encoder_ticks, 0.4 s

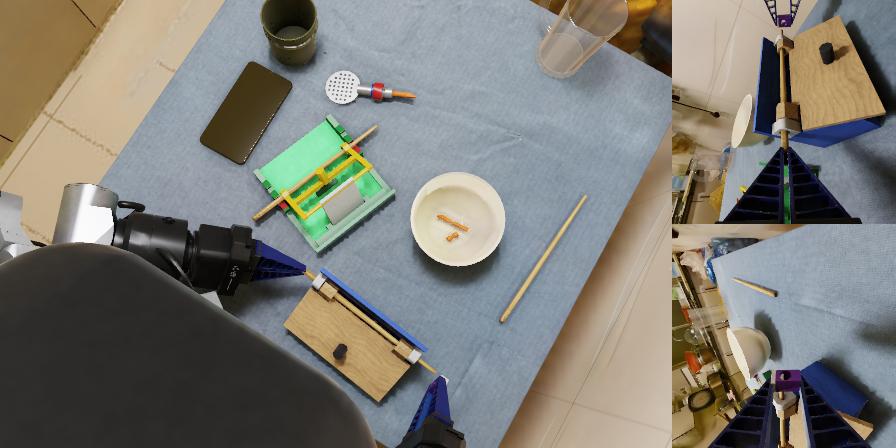R joints 57 -26 18 -125 -20 -2 -5, 166 -215 85, 81 9 -58, -59 4 -81, 26. L joints -10 56 -70 -104 -149 20 -20, 204 27 84, 36 -88 -32, -57 7 -82, 6. Camera 167 -56 904, 14 9 -99, 52 -85 0
2694,1752,2256,631,1819,2025,1994,26,1940,2689,1252,864,355,2275,1821,6

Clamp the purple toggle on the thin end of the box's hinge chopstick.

2662,1769,2279,716,1830,1904,1987,0,1940,2689,1252,864,355,2275,1821,0
